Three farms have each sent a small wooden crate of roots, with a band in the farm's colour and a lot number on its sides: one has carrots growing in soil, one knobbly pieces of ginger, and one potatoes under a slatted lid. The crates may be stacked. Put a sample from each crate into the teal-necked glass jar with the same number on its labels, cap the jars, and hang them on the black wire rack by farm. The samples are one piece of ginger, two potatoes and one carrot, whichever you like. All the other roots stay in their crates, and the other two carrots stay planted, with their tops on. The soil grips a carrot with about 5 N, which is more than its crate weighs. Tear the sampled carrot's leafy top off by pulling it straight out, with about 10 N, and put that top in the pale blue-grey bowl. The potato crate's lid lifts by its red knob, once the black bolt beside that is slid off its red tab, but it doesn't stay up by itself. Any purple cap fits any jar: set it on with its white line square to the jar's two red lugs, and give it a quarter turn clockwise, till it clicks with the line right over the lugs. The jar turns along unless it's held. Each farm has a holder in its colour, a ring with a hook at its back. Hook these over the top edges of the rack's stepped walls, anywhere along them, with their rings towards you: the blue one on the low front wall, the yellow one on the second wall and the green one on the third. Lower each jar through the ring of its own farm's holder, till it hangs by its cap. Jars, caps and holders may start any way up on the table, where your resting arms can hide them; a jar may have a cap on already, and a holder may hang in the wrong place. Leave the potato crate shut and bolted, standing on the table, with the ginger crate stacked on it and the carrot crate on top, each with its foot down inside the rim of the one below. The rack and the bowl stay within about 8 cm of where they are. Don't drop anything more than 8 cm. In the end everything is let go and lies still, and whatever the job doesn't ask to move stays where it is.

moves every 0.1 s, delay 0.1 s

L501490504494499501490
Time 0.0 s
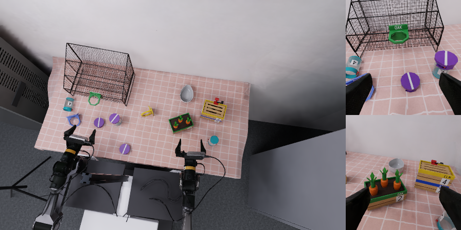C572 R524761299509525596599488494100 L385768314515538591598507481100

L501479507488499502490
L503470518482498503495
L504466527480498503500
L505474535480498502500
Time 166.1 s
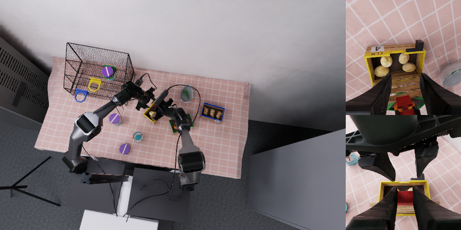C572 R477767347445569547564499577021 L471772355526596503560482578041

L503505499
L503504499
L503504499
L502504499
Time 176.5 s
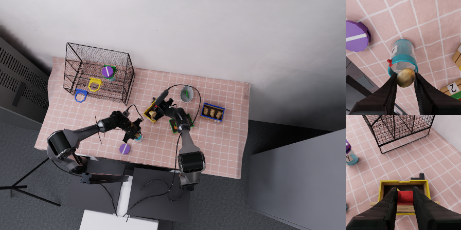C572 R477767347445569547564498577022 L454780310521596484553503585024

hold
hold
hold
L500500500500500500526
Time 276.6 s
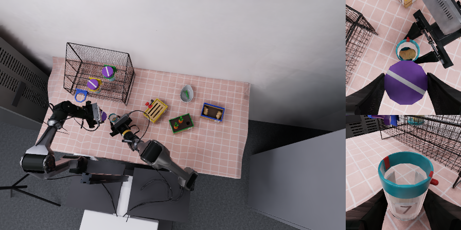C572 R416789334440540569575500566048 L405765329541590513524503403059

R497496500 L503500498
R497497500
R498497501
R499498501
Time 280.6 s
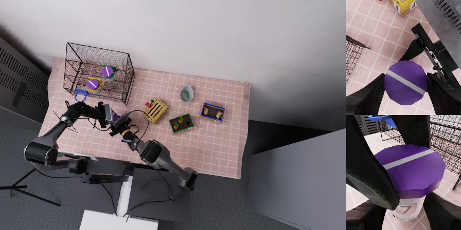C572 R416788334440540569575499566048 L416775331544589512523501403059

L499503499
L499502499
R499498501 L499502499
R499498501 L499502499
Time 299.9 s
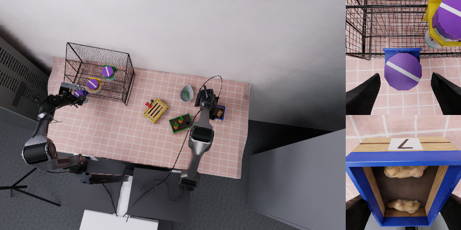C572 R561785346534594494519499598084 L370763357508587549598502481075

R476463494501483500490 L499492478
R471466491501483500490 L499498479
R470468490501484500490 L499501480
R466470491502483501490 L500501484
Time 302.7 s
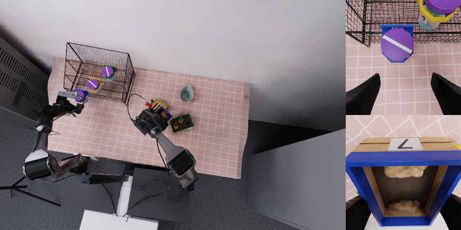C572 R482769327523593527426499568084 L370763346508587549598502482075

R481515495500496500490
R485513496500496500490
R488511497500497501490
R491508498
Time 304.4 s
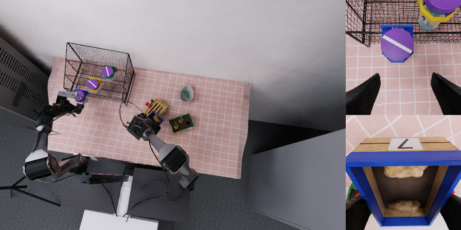C572 R473777324521594528422499563084 L370763346508587549598502482075

hold
hold
R502498513499500500490
R505497526
R506496538
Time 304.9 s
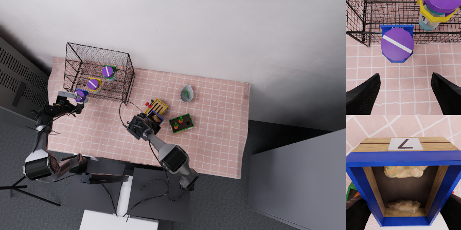C572 R472777329520594529422498562084 L370763346508587549598502482075

R508497542498500500490
R509498540497500499490
R509499538496500498490
R508501532495500498490
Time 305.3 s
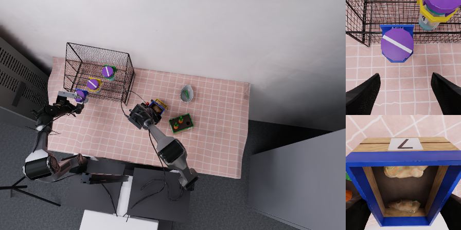C572 R474776342520594529421498562084 L370763346508587549598502482075

R508502527495500499490
R506505516494500499490
R505508508494500499490
R503510502495501499490
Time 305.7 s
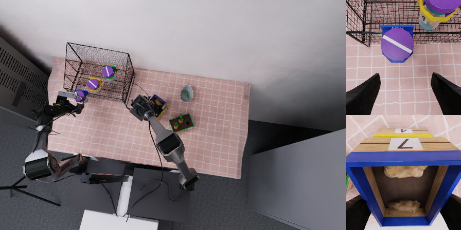C572 R475778350521594525421501561084 L370763346508587549598502482075

R503511499497501499490
R503510499
R502509499
R502509500
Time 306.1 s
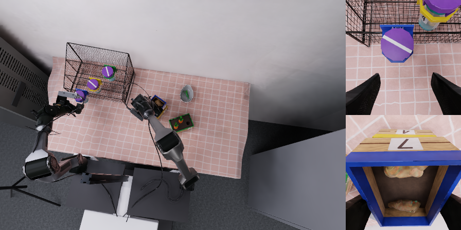C572 R476781349523595523421504561084 L370763346508587549598502482075

R502509501
R502506504
R501503507
R502502509500501501490
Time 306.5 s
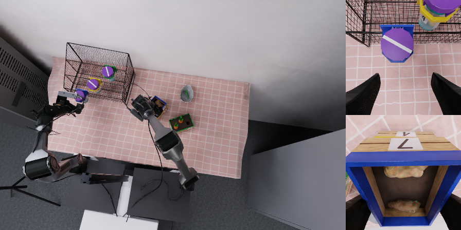C572 R475782349522595523421504561084 L370763346508587549598502482075

R502503509502501501490
R502505506504501502490
R500506503507500503490
R501505499506500503490
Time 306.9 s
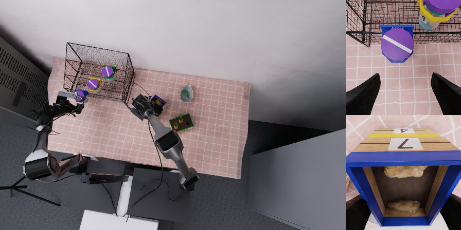C572 R475783351521594526421501562084 L370763346508587549598502482075

R500504496503500502490
R500503496
R501503495
R501503494
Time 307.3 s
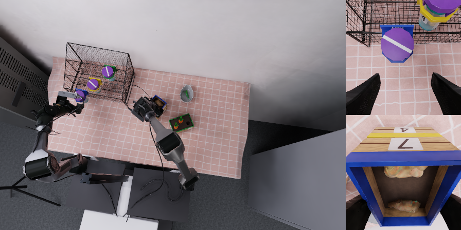C572 R476783350519594530421497561084 L370763346508587549598502482075

R501504495
R501504495
R501504496
R501504496
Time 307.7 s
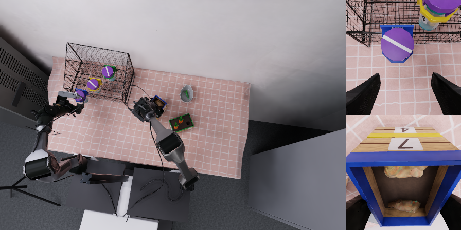C572 R476783350519593530421496562084 L370763346508587549598502482075

R501504496
R501504496
R500504496
R500503496
R500503497
R500503498
R500503498
R500503498500500500517
R500503498500500500517
R500502499499500499515
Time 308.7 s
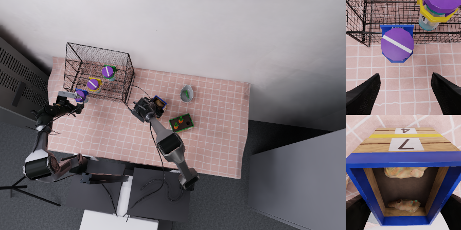C572 R476785348520594529421498561098 L370763346508587549598502482075

R499497504
R499494506
R500493505
R500495503
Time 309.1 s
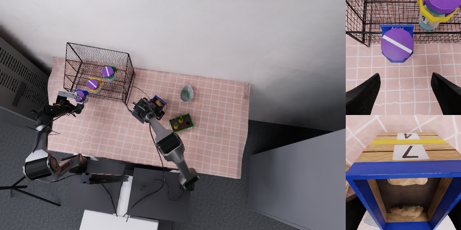C572 R475785349519594529421497562099 L370763346508587549598502482075

R501497501
R501498500
hold
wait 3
R497485496 L513495498500502500525
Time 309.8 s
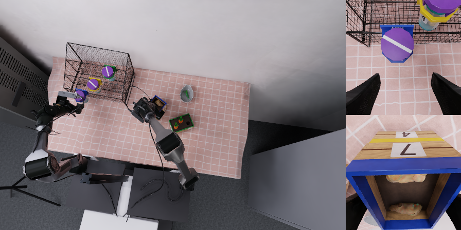C572 R475784349520594529421497562099 L370763346508587549598502482075

R493471491 L527490495500505500525
R492466490 L531488494500506499512
R505472498501503502500 L534487493500506499500
R520481506501507502500 L536485493501506500500
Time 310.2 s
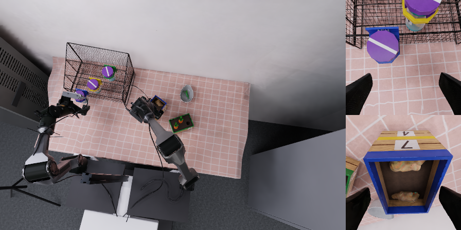C572 R474775347520593530422497562099 L379760344512587548597500476099

R531485513501510502500 L540483493501507500500
R527489512500509501500 L529487496501505500500
R530493511500509501500 L529488495501505500500
R534497511500510501500 L533488494501506500500
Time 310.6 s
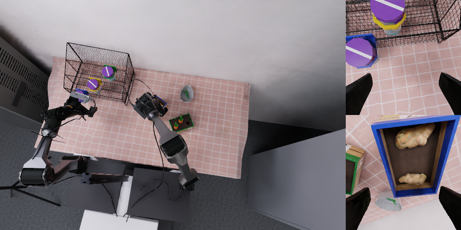C572 R483771351522593529428496569099 L390757341515587547595500469099

R541499512500511501500 L540486493502507500500
R533500510500509501500 L530488495502505500500
R533501508500509500500 L530489495502504500500
R535502507500510500500 L534490494502505499500
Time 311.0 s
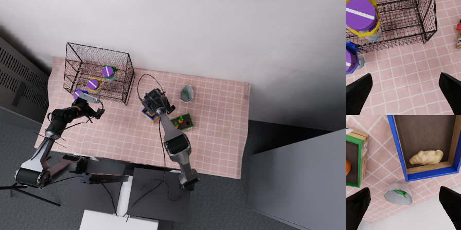C572 R495771354525593526436496577099 L401754339519587546592500462099

R542503508500512501500 L541489493502507499500
R534503506500509501500 L531491496502505499500
R535504504499509500500 L532493496502505499500
R536505503499510500500 L536496495501506500500
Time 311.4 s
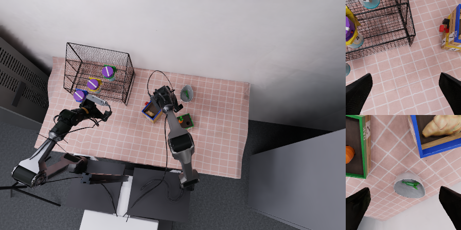C572 R508771357528593523446495584099 L414751335524586546589499454099

R542506503499511501500 L542496494501507500500
R534506502499509501500 L533497498501505500500
R534507500499509501500 L534498498501505500500
R535508499499509500500 L538499497502506499500
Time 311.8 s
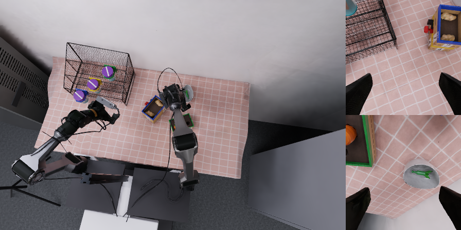C572 R518771358530593520454495589099 L423751333527586544586499449099

R541509498499511500500 L544500495502507499500
R532509498499508500500 L534500498502505499500
R530509497499508500500 L536501498502505499500
R529509496499508500500 L540502497503506498500
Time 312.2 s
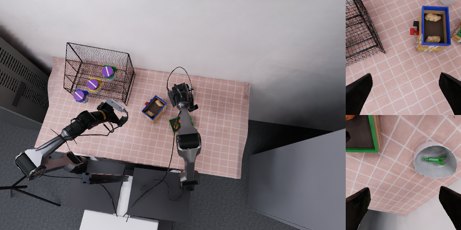C572 R529772357532593516464496593099 L434752330529586542582499443099

R533510496499509500500 L546503495503508498500
R526509497499506500500 L536502497502506498500
R522509497499505501500 L537504497502506498500
R521508497499505501500 L540506496502507498500
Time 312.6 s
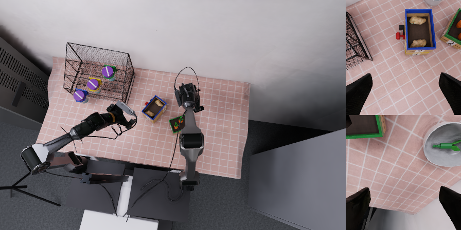C572 R538772356533593513471497596099 L445753328533586540578499437099

R523509497499506500500 L547508495503509498500
R517509498500504501500 L537505497503507498500
R514508498500504501500 L537507497503507498500
R512507498500503500500 L540509496502507498500
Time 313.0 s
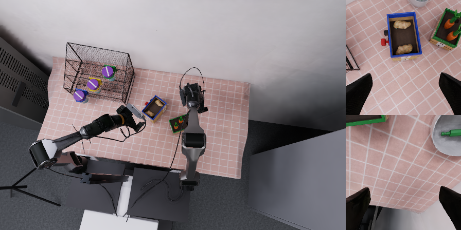C572 R544773354534594511476498597099 L456756326537585538572499431099

R513507498500503500500 L546512494502509498500
R510507499 L536509496502507498500
R507506500 L536511496502508498500
R504506501 L539513496502509498500
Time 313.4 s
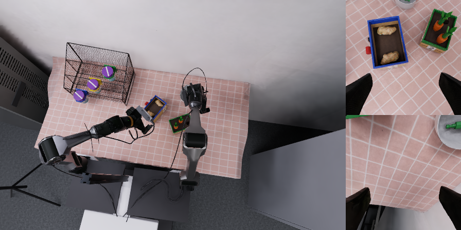C572 R546773354534594509479498598099 L466761324540585535567499426099

R503506501 L545517494503511497500
R503506501 L535513495502508498500
R503506501 L535514495502508497500
R502505501 L538516496502510497500
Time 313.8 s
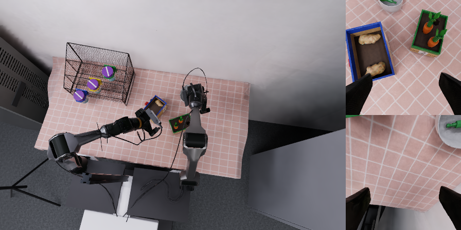C572 R546774354534594510479498598099 L476766323543584532560500420099

R501504500 L543520496502511497500
R501502500 L542523496502512497500
L537521497502511497500
L532518497502510497500
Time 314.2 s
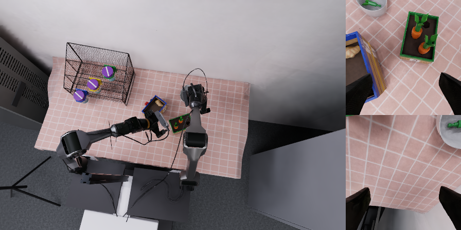C572 R547775354534594510479498598099 L487774322548584527551499414099

L523511498502507498500
L520509500502506498500
L518508501502506498500
L517509502502506497500
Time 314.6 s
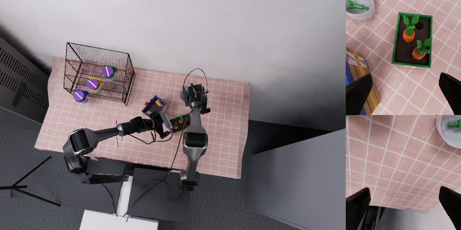C572 R547775354534594510479498598099 L492779321550583524543500410099

L515508502502505498500
L513506503502503498500
L512505503502503498500
L511505504502503498500
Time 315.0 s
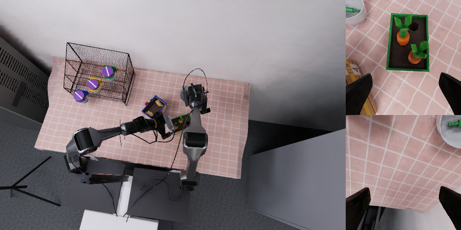C572 R547775354534594510479498598099 L495781321551583522540500408099

L511506504502504498500
L510506504502503498500
L508503504502502498500
L507501504
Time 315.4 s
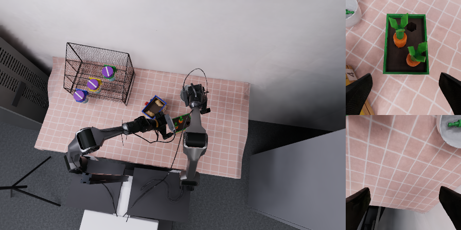C572 R547775354534594510479498598099 L496783321552583520536500407099

L506499503
L506499504
L505500503
L505499503
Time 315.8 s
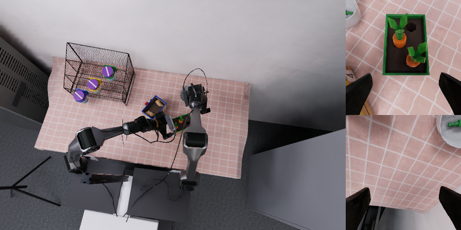C572 R547775354534594510479498598099 L496783321553582521536500407099

L504500503
L503500501
hold
hold
